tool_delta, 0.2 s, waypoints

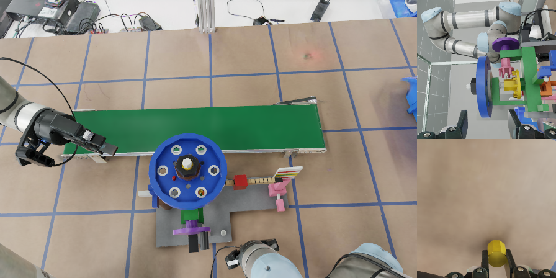R 67 777 25, -7 98 20, -94 0 -33, 20. L -243 518 219, 92 -10 -38, 11 99 1, 48. Camera 807, -4 91 41, 100 5 0

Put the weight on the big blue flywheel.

R499500493500500500480 L500500500500500500499
